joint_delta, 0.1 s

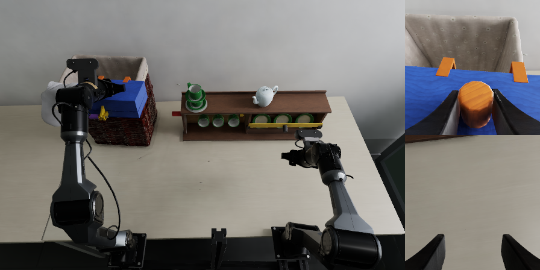R joints -10 67 -46 -1 53 0, 247 -345 192, 36 -6 -93, -18 -98 0, 51. L joints 2 88 -104 0 57 2, 424 317 442, 82 4 -57, 2 -100 -3, 29. Camera -158 4 998, 55 0 -83, -3 -100 -3

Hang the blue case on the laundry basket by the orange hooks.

R500500500500500500501 L499498533512479495471
